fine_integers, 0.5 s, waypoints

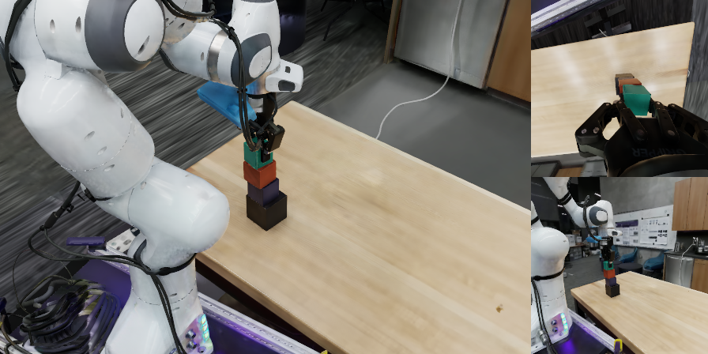R 351 18 193, 0 0 -100, 36 93 0, 45. Camera -515 -486 969, 67 37 -64, 49 -87 0
35061,1832,19348,5786,30842,0,4531

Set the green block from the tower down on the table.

37799,-3966,22715,5597,30924,1,526
